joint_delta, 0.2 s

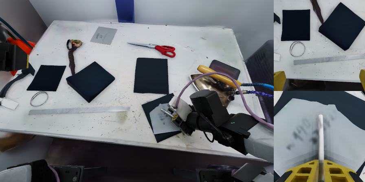R joints 31 72 25 -12 -9 -20, 219 -147 25, 36 40 -85, 79 -61 5, 6. L joints 13 78 97 -83 6 12, 279 355 293, 45 -1 -89, -1 -100 0, 94. Camera 53 -2 555, 48 3 -88, 2 -100 -2

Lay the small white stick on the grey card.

R503511486569492502497
